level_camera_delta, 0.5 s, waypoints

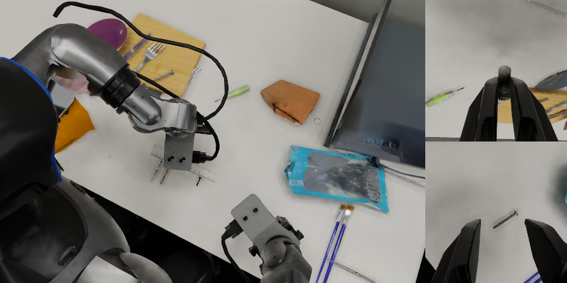R 102 702 91, -2 90 44, 77 -27 58, 39. L -59 701 297, -4 94 33, -99 -7 8, 10. Camera 756, 0 94 35, 100 0 0

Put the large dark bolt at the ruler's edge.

R546502446474435481502 L505504436505523495492
